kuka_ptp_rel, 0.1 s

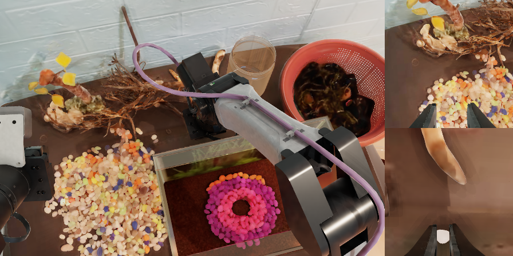R joints 17 128 93 -44 2 12, 446 -97 14, 20 2 -98, 8 -100 0, 9. L joints -2 75 66 -37 6 6, 371 204 236, 68 -12 -72, -17 -99 0, 21. Camera 150 0 754, 37 -8 -92, -22 -98 0

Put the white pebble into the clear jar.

R: PTP_REL {A1 0.07, A2 -1.58, A3 0.55, A4 -0.06, A5 -0.11, A6 0.10}
R: GRIP(5.2)
L: GRIP(22.1)
